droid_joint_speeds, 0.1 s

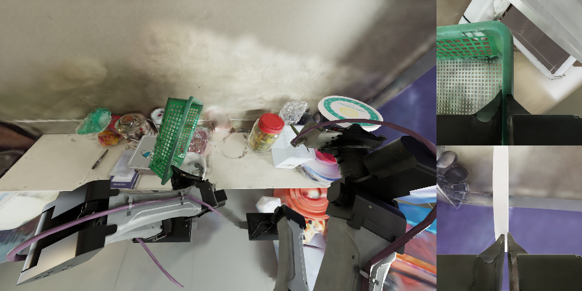R joints -34 33 46 -17 -14 -93, 228 -376 365, 94 -34 -7, 8 0 100, 2. L joints -70 81 35 -72 -71 22, 193 183 168, 84 46 -28, -53 60 -61, 2. Camera 0 14 626, 55 -1 -84, -2 -100 1

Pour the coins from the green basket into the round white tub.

[0.00, 0.00, 0.00, 0.00, 0.00, 0.00, 1.00, 0.00, 0.04, 0.01, -0.02, 0.01, -0.01, 1.00]
